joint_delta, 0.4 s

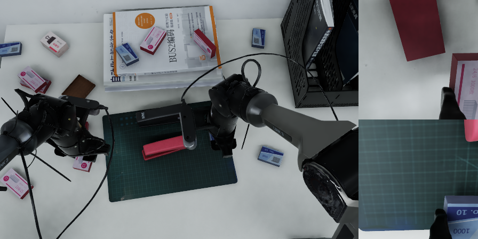R joints 34 109 -65 -1 50 -63, 288 -113 41, 1 0 -100, 100 9 1, 53. L joints -20 95 -50 -3 48 -5, 246 190 58, 1 0 -100, -25 -97 0, 36. Camera -3 -10 854, 38 -2 -93, -3 -100 0

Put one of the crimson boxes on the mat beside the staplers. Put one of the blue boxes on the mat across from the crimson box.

R500499493500508491494 L431551444498503291494
